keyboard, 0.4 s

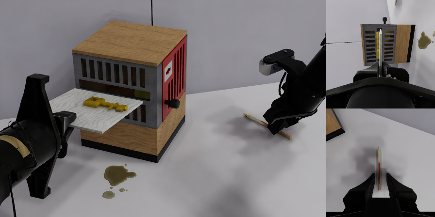R 222 491 785, -29 88 37, 78 -1 63, 29. L -136 355 578, 31 19 93, -6 98 -18, 4. Camera 509, 0 50 86, 100 0 0

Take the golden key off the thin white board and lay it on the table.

R> a2 r22 s4 q2 l1 L> r1 x4
